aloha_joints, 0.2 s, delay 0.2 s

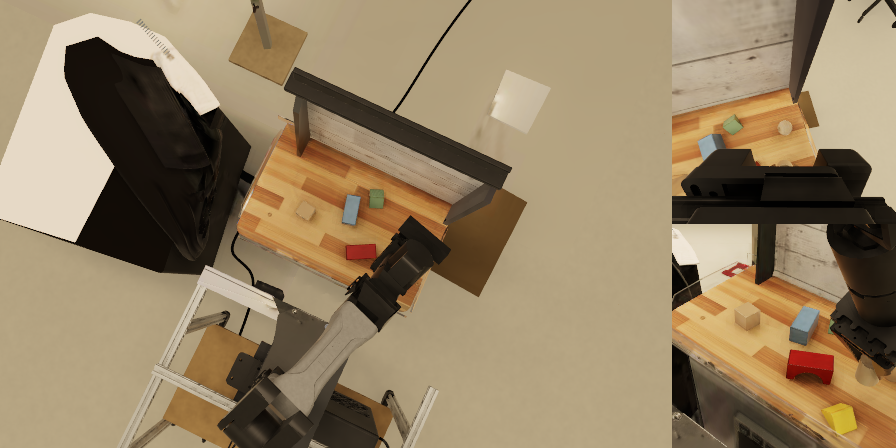R joints -19 87 54 -22 -2 -3, 330 -107 63, 55 -15 -82, -26 -97 0, 25. Camera 243 -15 1251, 9 4 -100, 43 -90 0
[-0.325, 1.523, 0.941, -0.387, -0.035, -0.052, 0.34]

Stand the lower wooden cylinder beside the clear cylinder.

[-0.331, 1.588, 0.968, -0.341, -0.044, -0.064, 0.00]
